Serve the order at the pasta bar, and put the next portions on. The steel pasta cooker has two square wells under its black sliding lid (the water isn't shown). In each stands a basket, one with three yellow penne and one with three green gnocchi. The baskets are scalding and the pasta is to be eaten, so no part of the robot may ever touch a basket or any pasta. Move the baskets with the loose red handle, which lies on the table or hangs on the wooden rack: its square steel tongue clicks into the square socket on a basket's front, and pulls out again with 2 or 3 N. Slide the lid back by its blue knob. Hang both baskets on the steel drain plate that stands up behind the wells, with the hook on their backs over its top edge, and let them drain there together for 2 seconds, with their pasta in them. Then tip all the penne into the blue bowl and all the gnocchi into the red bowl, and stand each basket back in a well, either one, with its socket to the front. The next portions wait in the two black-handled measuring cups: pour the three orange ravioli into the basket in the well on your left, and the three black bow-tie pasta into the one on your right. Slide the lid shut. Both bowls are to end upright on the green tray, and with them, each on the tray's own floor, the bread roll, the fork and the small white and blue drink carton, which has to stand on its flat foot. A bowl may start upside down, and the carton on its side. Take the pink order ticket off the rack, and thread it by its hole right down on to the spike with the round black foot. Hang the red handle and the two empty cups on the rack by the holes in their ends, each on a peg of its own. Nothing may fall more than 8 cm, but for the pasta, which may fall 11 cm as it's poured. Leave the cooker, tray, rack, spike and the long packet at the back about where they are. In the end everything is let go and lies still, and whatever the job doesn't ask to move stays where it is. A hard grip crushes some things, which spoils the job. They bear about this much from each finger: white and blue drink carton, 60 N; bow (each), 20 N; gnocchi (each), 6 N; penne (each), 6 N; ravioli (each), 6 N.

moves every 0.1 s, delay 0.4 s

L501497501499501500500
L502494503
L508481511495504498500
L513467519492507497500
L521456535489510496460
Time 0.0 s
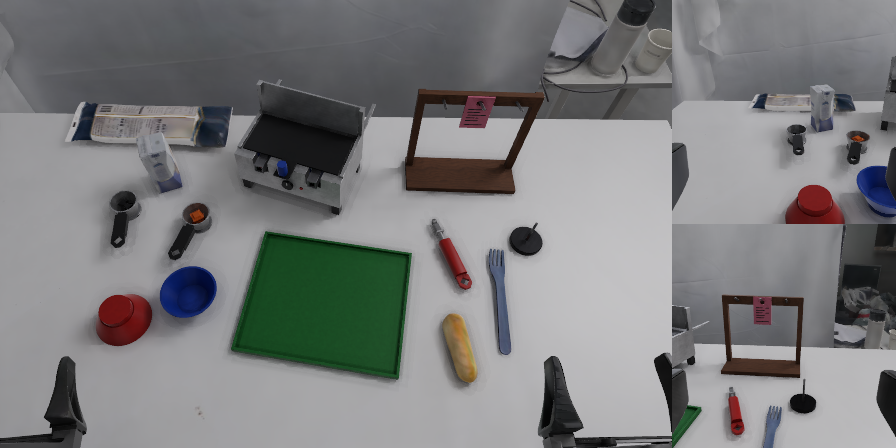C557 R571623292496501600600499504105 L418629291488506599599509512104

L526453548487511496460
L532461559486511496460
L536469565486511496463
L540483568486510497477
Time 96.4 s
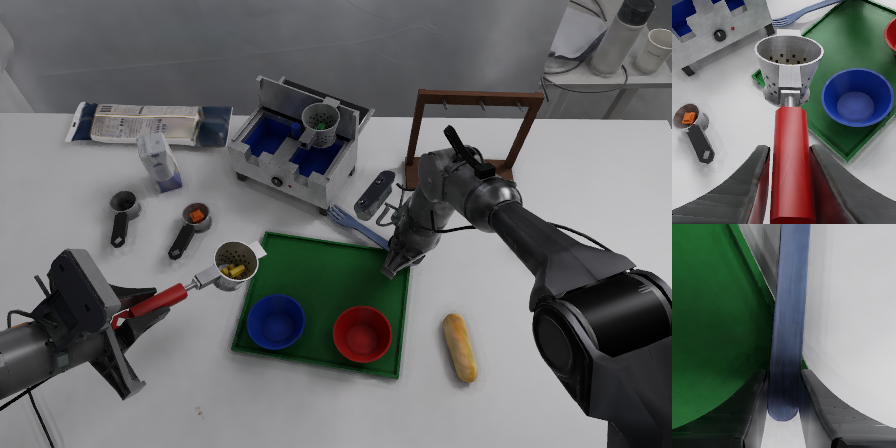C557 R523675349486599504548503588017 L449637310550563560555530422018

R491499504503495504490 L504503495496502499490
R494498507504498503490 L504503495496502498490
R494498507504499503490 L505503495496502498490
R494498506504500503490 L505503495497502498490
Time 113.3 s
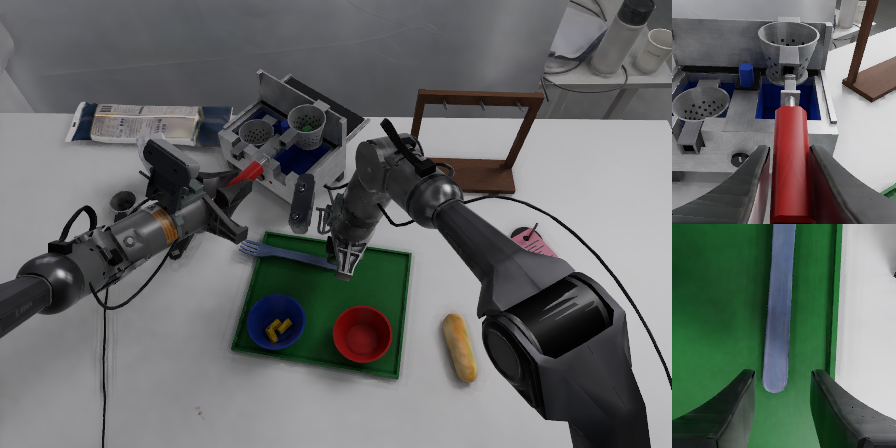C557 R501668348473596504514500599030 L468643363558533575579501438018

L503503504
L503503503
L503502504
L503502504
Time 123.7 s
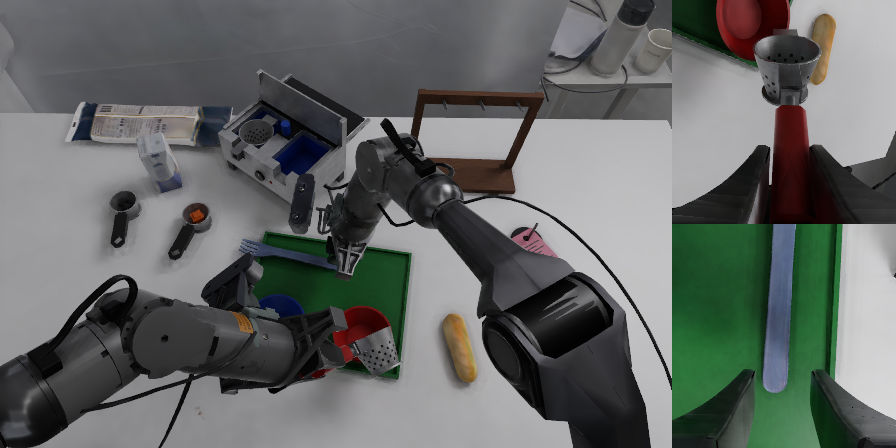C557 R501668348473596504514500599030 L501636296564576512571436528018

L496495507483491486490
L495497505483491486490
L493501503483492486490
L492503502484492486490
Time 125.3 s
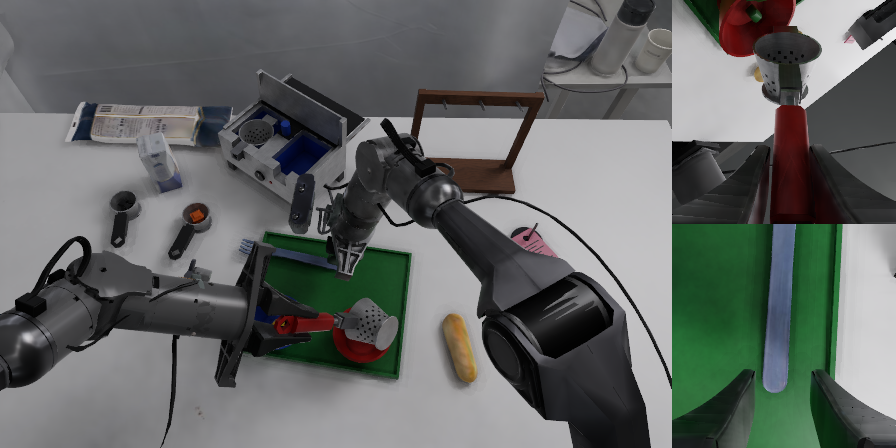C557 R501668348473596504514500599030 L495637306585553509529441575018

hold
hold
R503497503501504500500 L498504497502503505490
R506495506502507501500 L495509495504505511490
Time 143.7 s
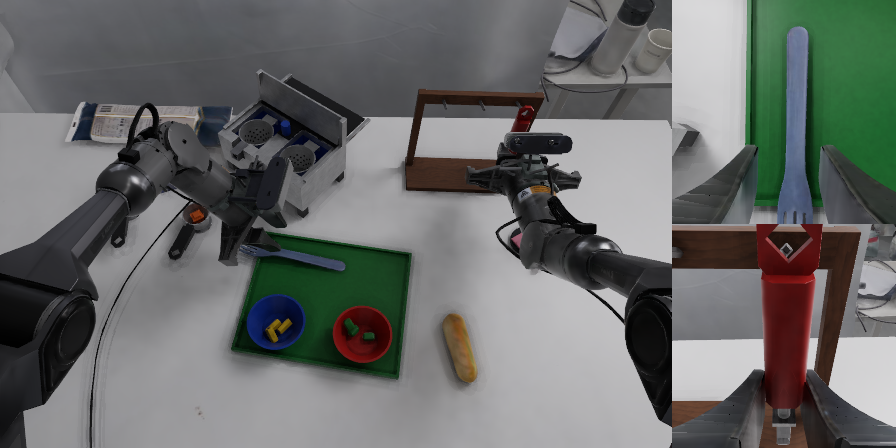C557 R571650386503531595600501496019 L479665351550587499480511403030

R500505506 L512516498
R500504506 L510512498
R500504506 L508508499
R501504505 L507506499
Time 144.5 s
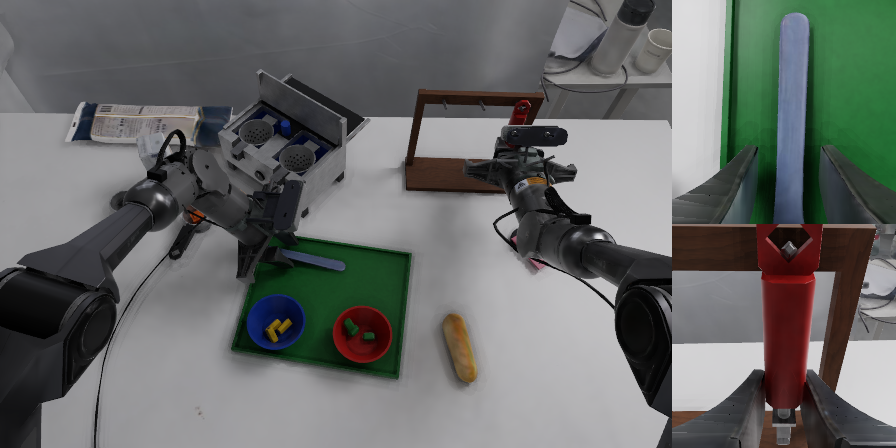C557 R571652390503532595600501496019 L483676350550587499481510402030

R500502500 L505502499500500500479
R500502500 L503501499500500500479
L501501500500500500490
hold
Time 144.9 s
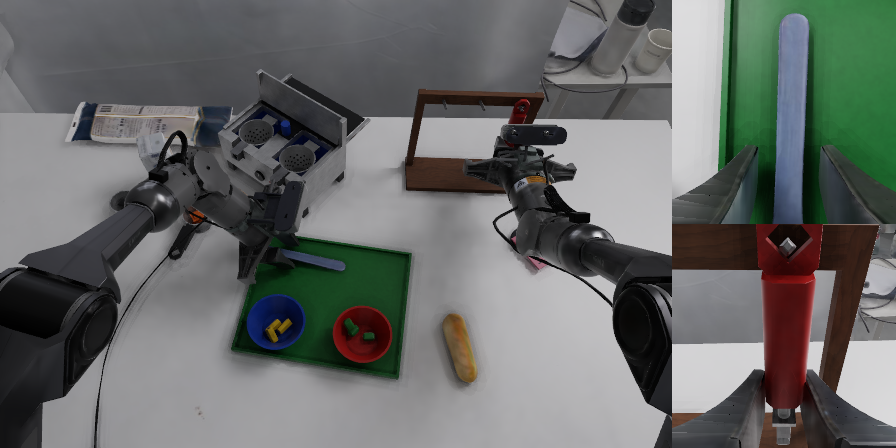C557 R571652390504532595600501496019 L484676349550586498481509402030

hold
hold
L500500500500500500505
hold
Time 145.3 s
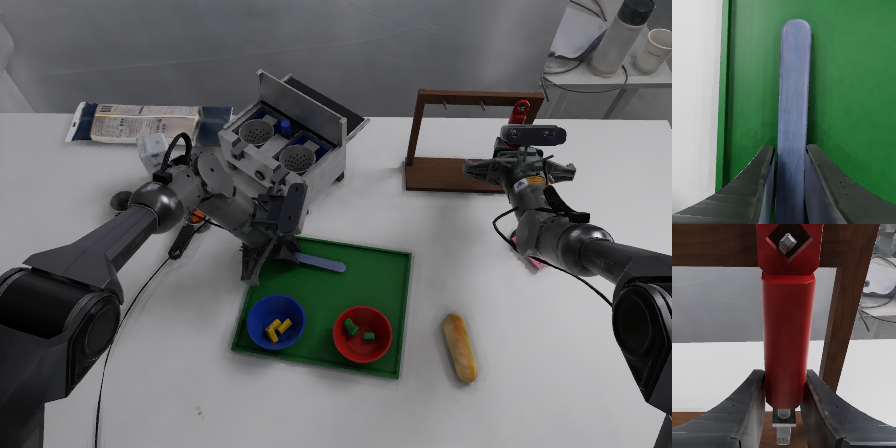C557 R571652390504533594600501496019 L485676349550586498481510402013

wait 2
L500499499
R500500501 L500497498499500500500
R500501503501499500490 L499489498498499500500
R500502505 L499481498497498500500
R500503507502499500490 L503464499499497500500
R499503510 L506448502501496500500
R499502509 L515437502504495499500
R500501508 L524434500505495499500
R500500505 L534456496503497499500
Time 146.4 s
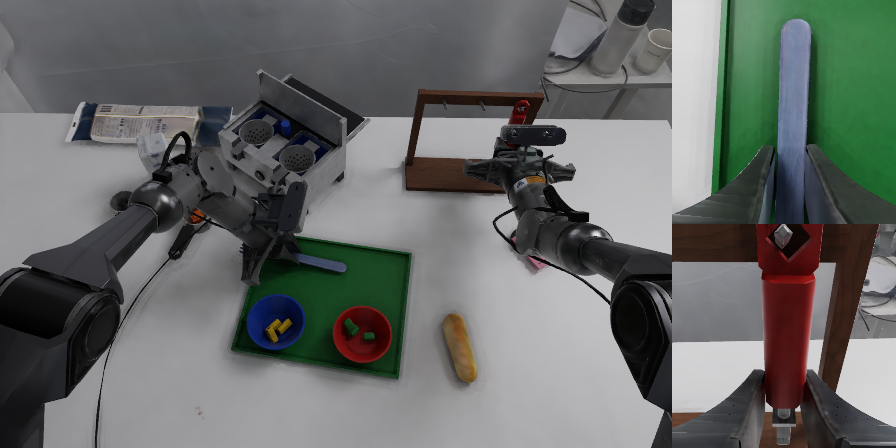C557 R571654392503533594600501496019 L485674349551586497483506402013

R500500503 L539478493
L535511493496500501500
L530537494493501503500
R500499500501499500514 L519548497492502503500
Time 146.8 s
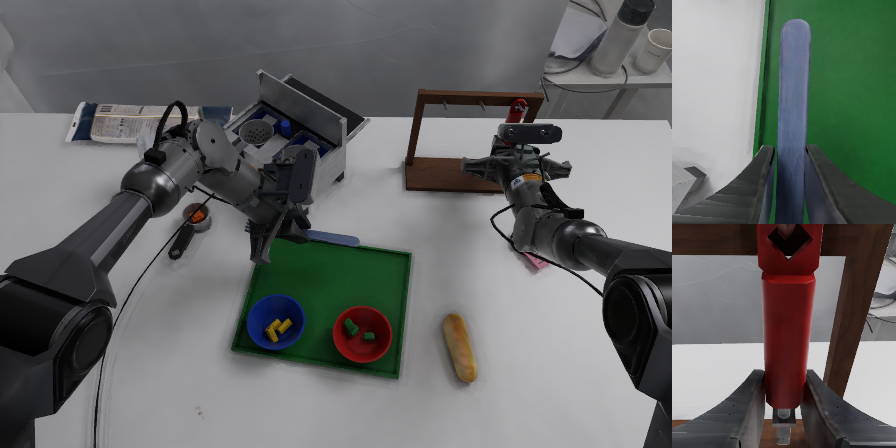C557 R571655394503532595600501497019 L493656350552585503488511401013

R500498500501499500513 L511546499494502503500
R500499500501500500510 L505532501497501502500
L503519503
L503508504
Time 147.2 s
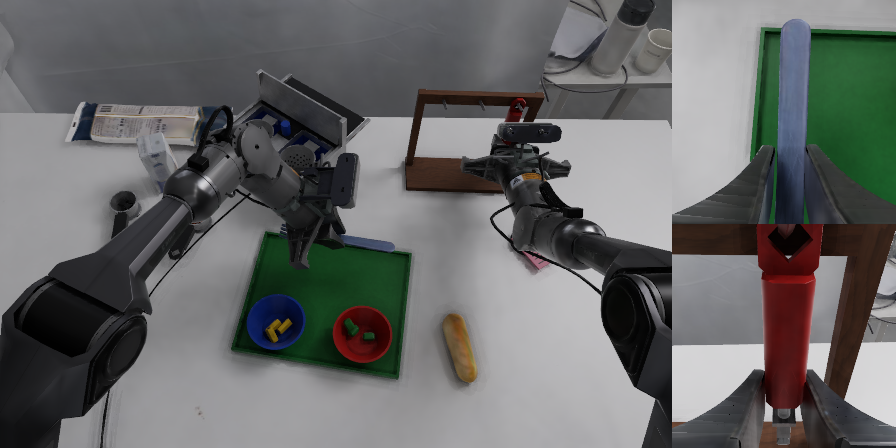C557 R571655394503532595600501497020 L504665347550586496486504401013

L502504504
R499501499 L502502502
R499501500 L501502500
R499502500
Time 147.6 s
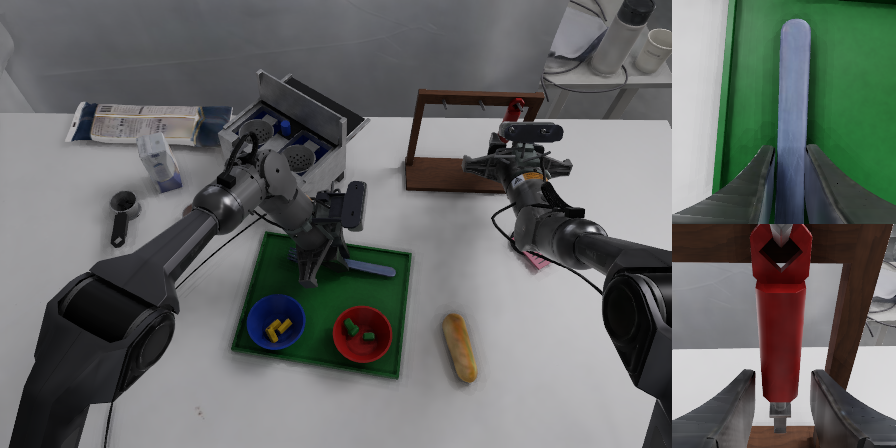C557 R572654395503530595600501497030 L505676347548587493486500401013

R499501500
L500500500500501500515
L500500500500501500515
L500500500500500500509
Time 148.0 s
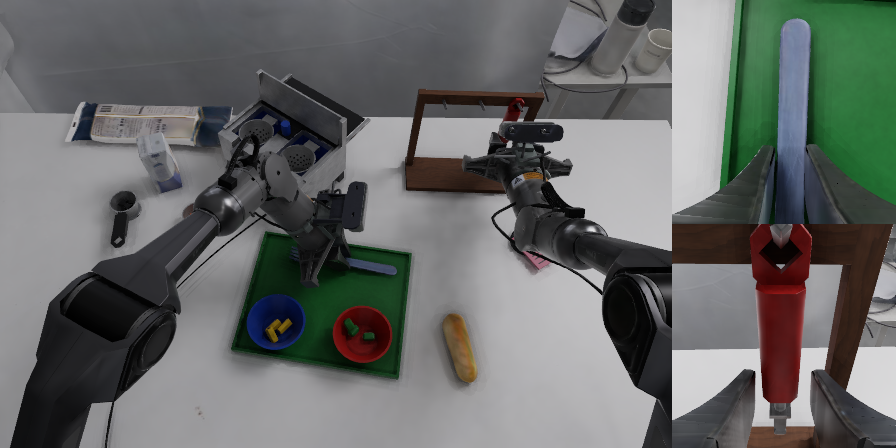C557 R572654395503530595600501497030 L505676347549587493486501401013

hold
L500498500
hold
hold
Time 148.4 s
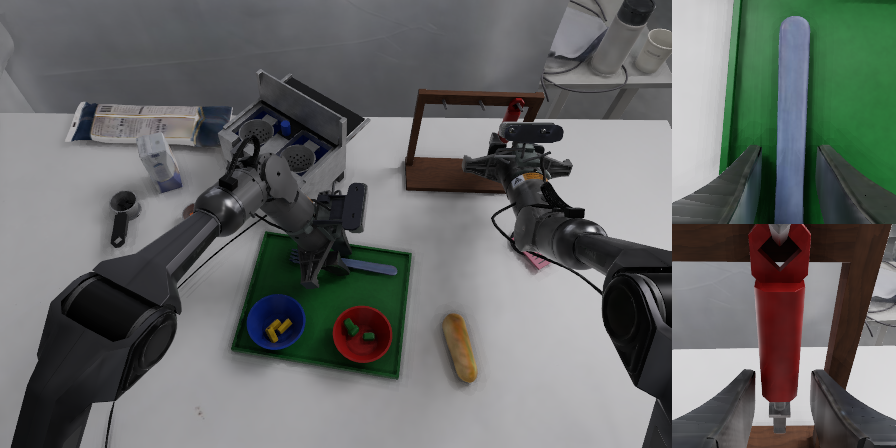C557 R572655395503530595600501497030 L505677347549587493485500401028

L500498500
L500498500
hold
L500498501
L501498501
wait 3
R500499498 L499497501
R499498496 L499495501
R498498485499499500500 L494487505502497500500
R497497475497499501500 L489480510503494501500
R491501459491498503500 L478473517507484502500
R485505448485497505500 L467471524510474504500
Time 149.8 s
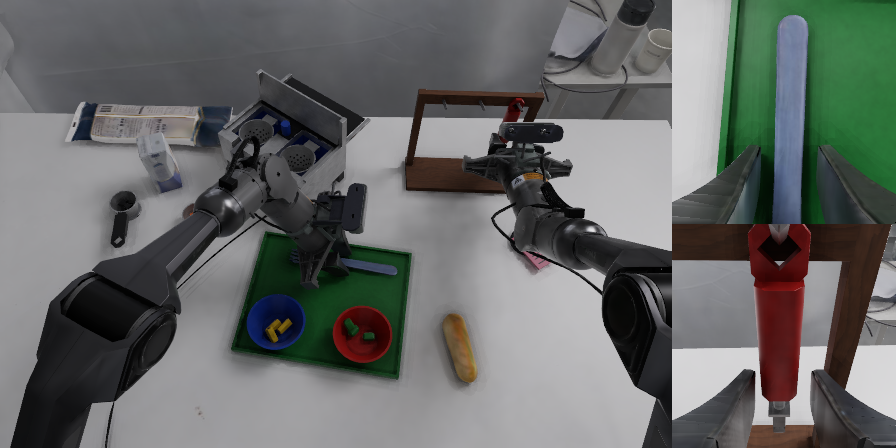C557 R572655395503531595600501497030 L505676347549587493485501401028

R477512433477495507520 L453473523515464504508
R472516424471494508520 L445474519519457503508
R470518417468494507510 L439478512522456498500
R470519414467494505500 L437479508525457493500
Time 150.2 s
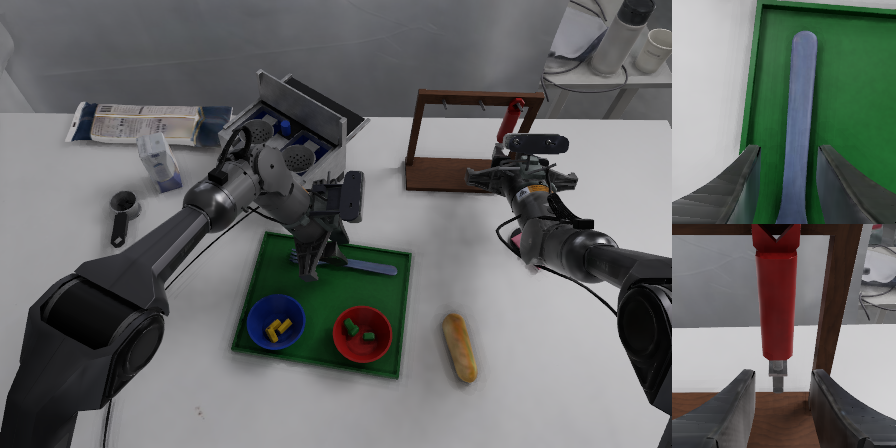C557 R571655383502539592600503497030 L502668350548587505497507400028

R471519412467494502500 L437483504526462487500
R473519412466495500500 L438484502526466482500
R475517415468494495500 L441489503523472480500
R485512443479495495500 L458492502516482482500
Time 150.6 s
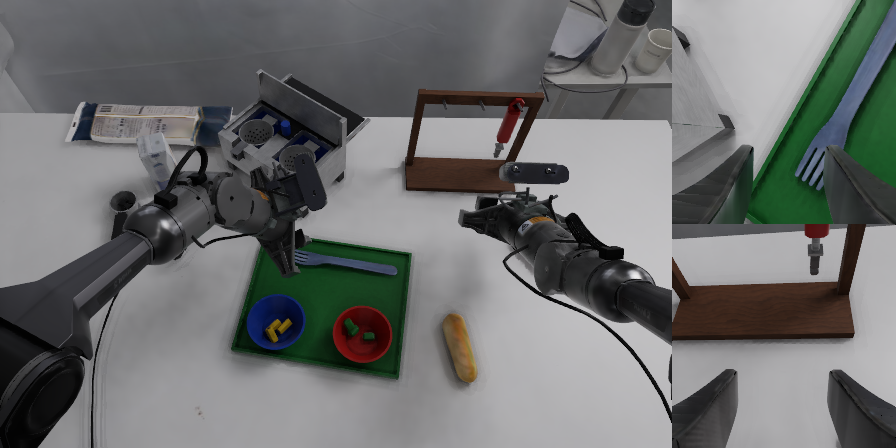C557 R562659357492567574599510501049 L483659352535582545543529414035

R485511445480494493500 L460494499516485478500
R484508451482494493500 L453504494513485473500
R482507449482492492500 L442512492510482468500
R489506463487494493500 L443520491505483469500
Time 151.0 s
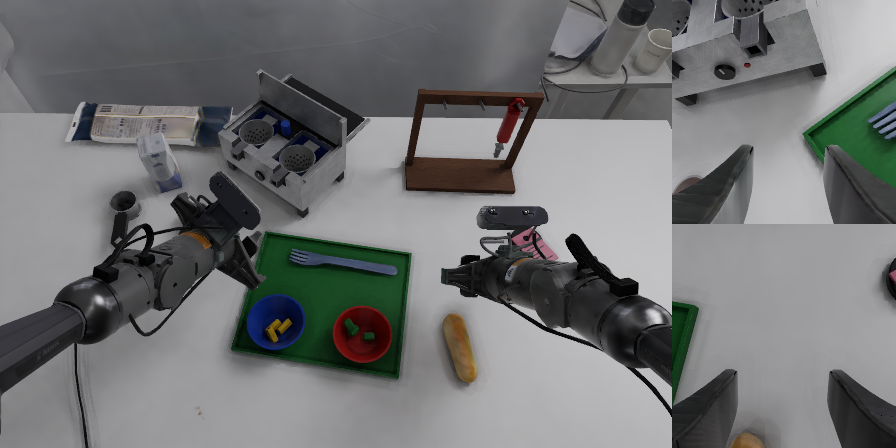C557 R552663331489588546599510505049 L464656352526561575574537444035

R495504476492496494500 L449527491501486473500
R499502488496499496500 L467523492499491482500
R502500495 L481515495499495488500
R503499498 L492508497499498493500
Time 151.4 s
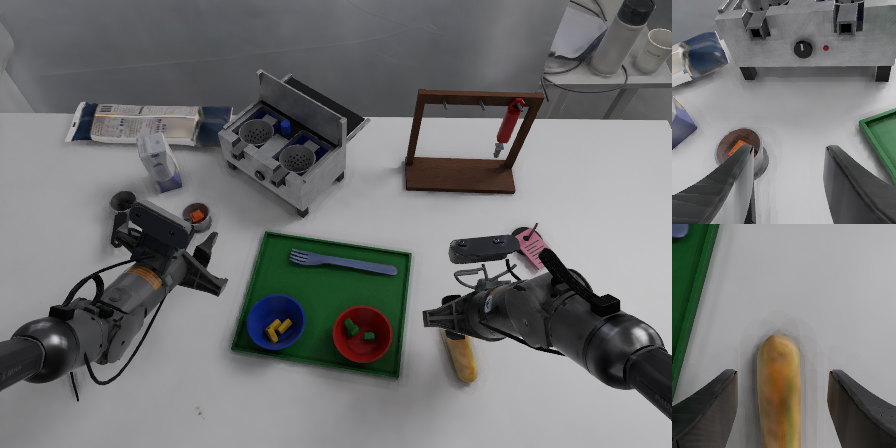C557 R546665317493596529599504512049 L447659349526543587592518464035

R502499499 L497506498499500496500
R502499499 L499506498
R502499500 L499506498
R502499499 L499506498
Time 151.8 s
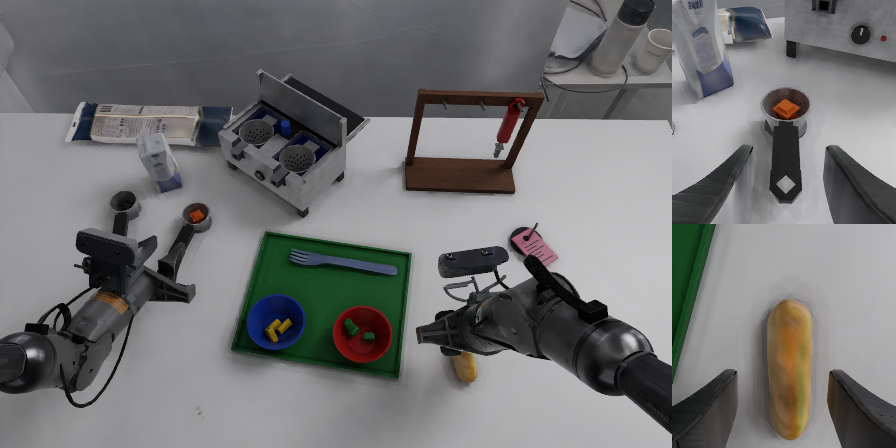C557 R546666314495597525599502513049 L438663347524539589596502473035

L499506498
L499505499
L500503499
hold
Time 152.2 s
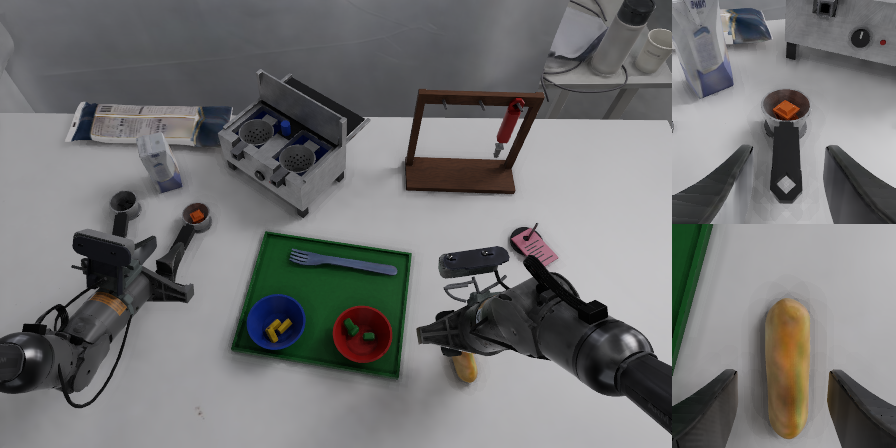C557 R547666314496597525599501513049 L438664347525538589596501473035

hold
hold
hold
R499502503501499501500 L500501502
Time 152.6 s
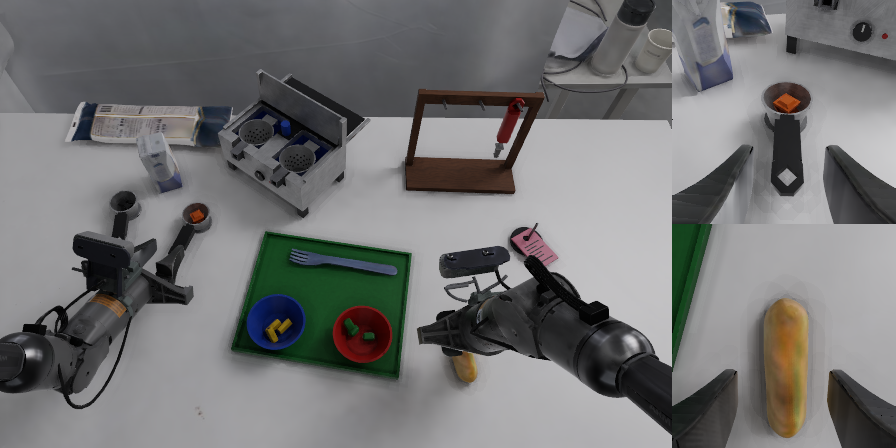C557 R547665314496597526599501513049 L438665347525539589596500473035

R498504506503499501500 L501502503
R499514509 L503506510
R500524511 L505509516
R501530509500499500500 L507511523
R503532506498500500500 L509512526
R503525505 L508510523
R502519504 L507508520503500501500
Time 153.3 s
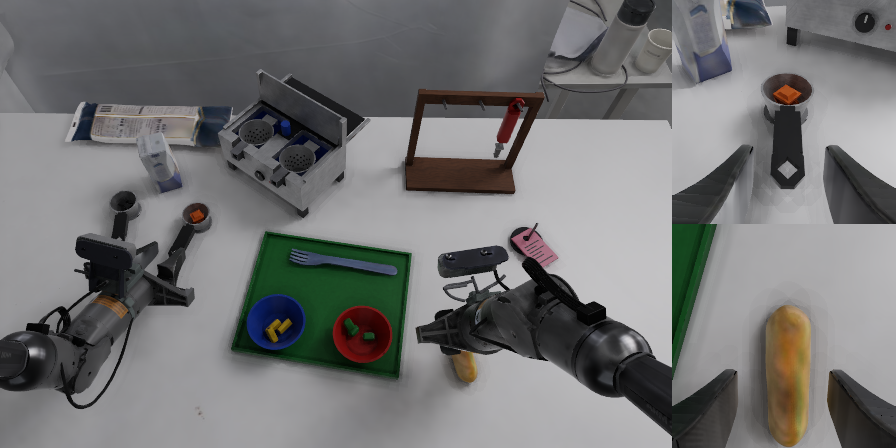C557 R546668315495596528599501514049 L438668348525541588596499473035

R501512503 L505504515503500501500
R501508503 L504501512503500501500
R502506502 L503498509
R502505501 L503497508
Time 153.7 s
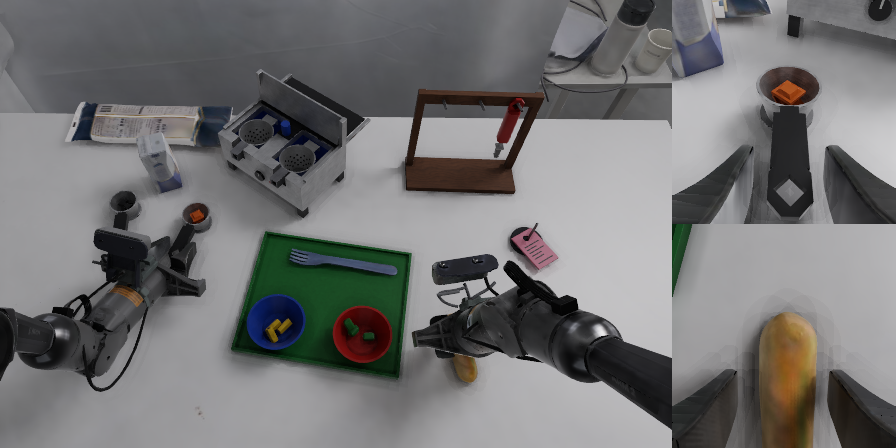C557 R546676317495597525599501514049 L440674354525541588596498473035

R502504501 L502496507
R502504501 L502495506
R502504501500500500473 L502495506
R502503501500500500473 L502495505
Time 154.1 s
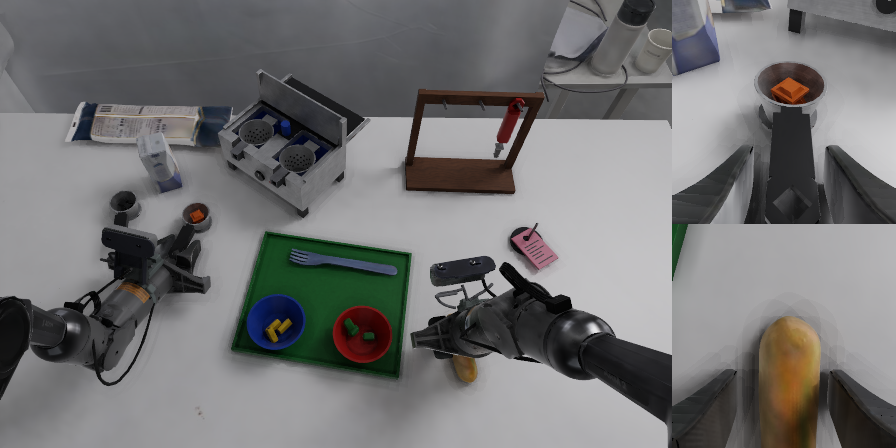C557 R546677317495597526599501514049 L441676356525541588596499473035

R501502501500500500485 L502494505
R501502500500500500491 L502495504
R500502500500500500491 L501497503
R500502500500500500491 L501498502
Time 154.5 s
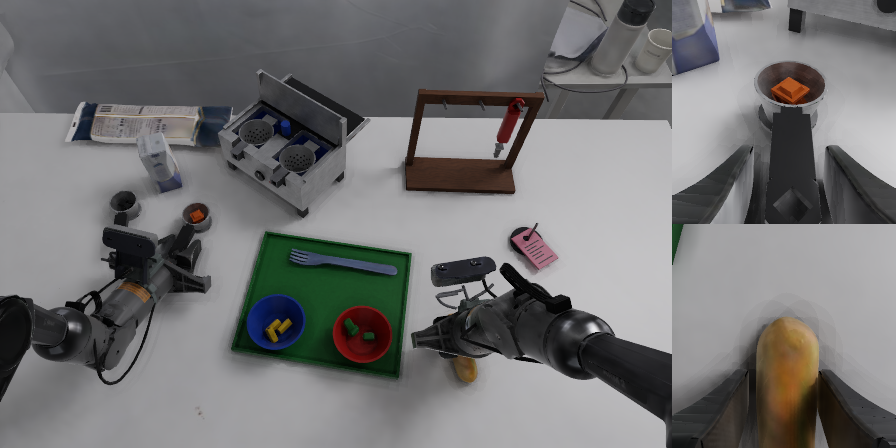C557 R547678317495596526599501514032 L441676356525540588596499473035

L500499500500500500464
L500500500500500500464
L500500500500500500480
L500500500500500500481
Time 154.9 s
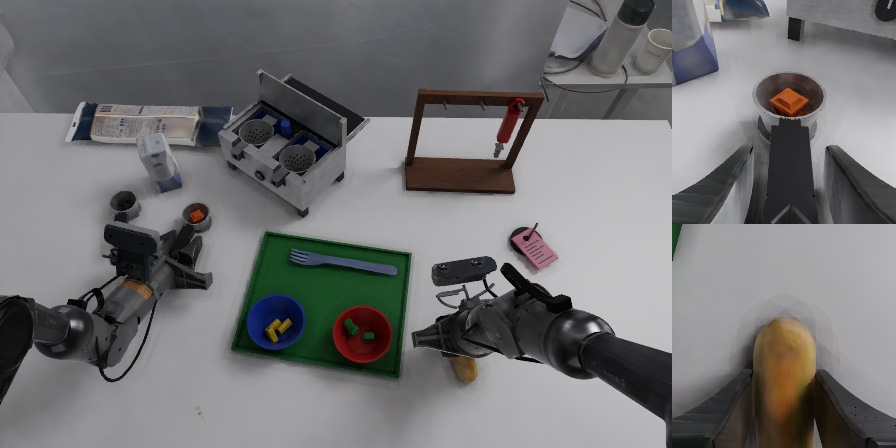C557 R547678317495596526599501514032 L441675357525539589596500473035

L500500500500500500481
L500500500500500500481
hold
hold
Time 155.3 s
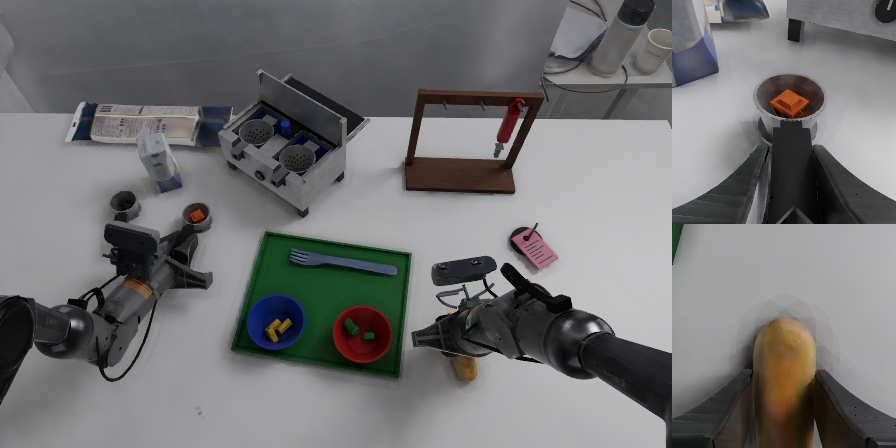C557 R546678318495596527599501514032 L441675357525539589596500473019

hold
hold
R501501498
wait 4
R501501498
R501501498
R501501498
R501501498
R501500496498500499490 L500500499499500501490
R502498495497499498490 L499501498498500501490
R500490495497495498490 L498495498496499501490
R498482496497492497490 L497489498494498501490
R485470506498481497490 L499473504494498502490
R471459518501473499490 L503459510495497502490
R451457530503462500490 L510446520495497504490
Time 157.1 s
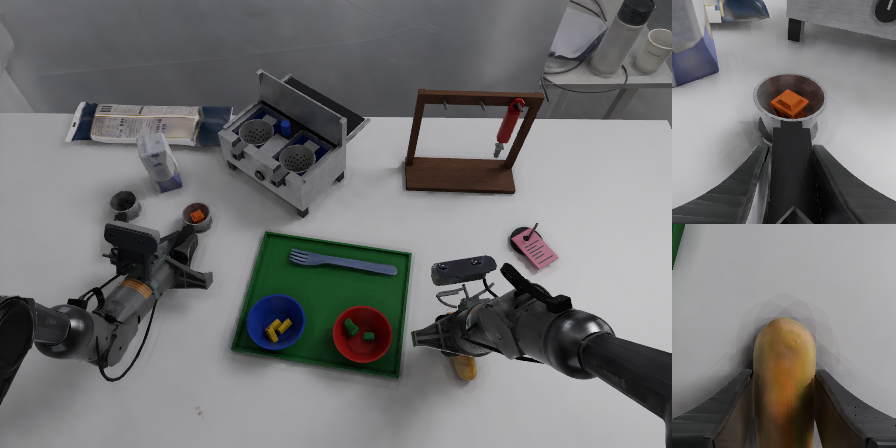C557 R547678318495596526599501516032 L441675357524540588596501473019

R438462534503454501490 L515439526495497505490
R431474530501450500490 L519441533494499510490
R428482526500448500490 L521445535492501514490
R427492521500450501490 L523456537490505521490
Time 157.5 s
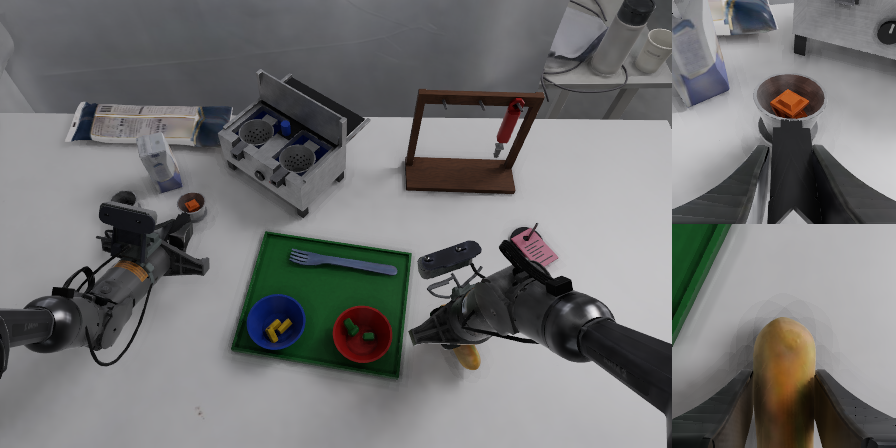C557 R541670322492597523591497541032 L442663360521546586597503475019

R428499518500452503490 L524465538489506525490
R439506512499461503490 L521482534491506525490
R449510506499469503490 L518493529492505523490
R466510500498480503490 L510501518494503517490
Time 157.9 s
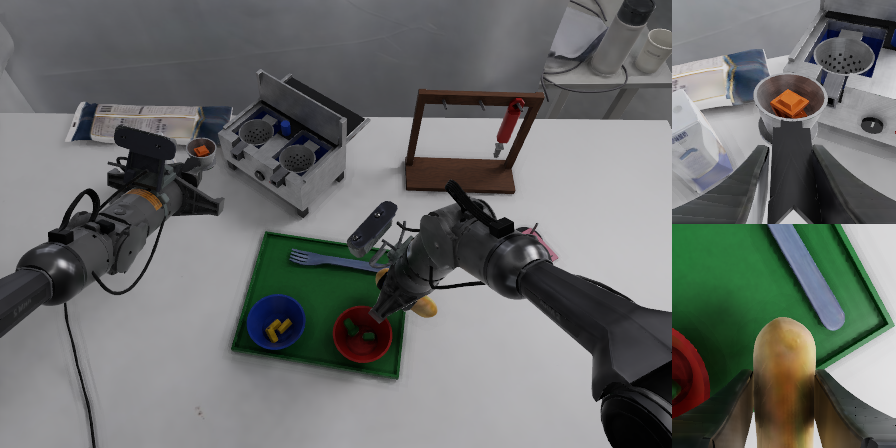C557 R519667334482597516555497584032 L449643374515554583595515473019

R478509497499488503490 L504503510496502512490
R486503496499494503490 L499502504498501507490
R490499497500497503490 L497500502499500504490
R492499497 L497499501
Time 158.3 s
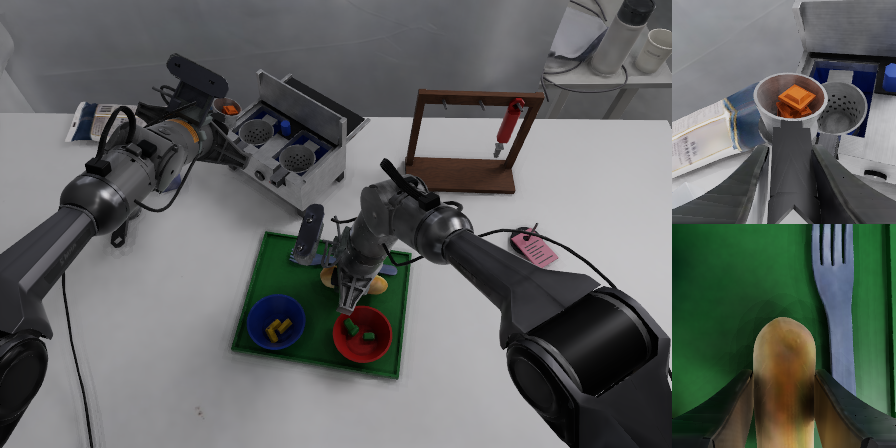C557 R502675338476597506521499598032 L457638386507563577587534464019

R493499497 L498499501
R494499497 L498499501
R494499496 L498499500
R495499497499499501515 L498499500
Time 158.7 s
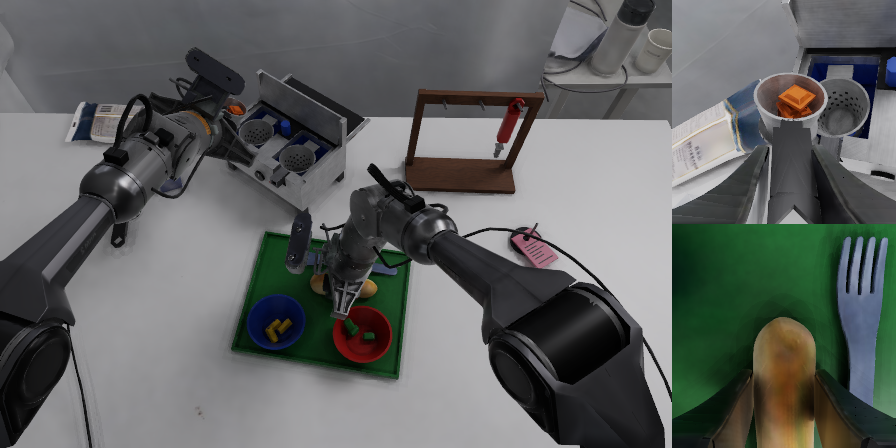C557 R501677337474597505516500599032 L457639386505565576585538462019

R496499498499500501515
R497498498500500500510
R499497500
R499497500
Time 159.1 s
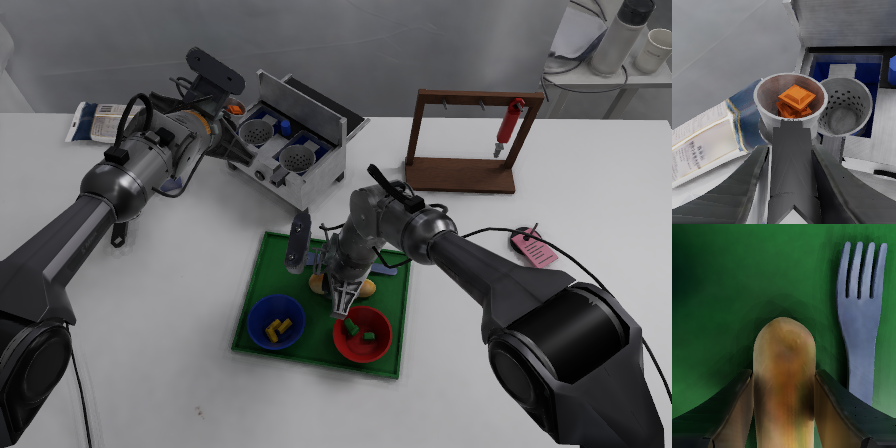C557 R500677337474596504516500599036 L457639386504565576584539462019

R499497500
R499497500
R500498500
R500498500
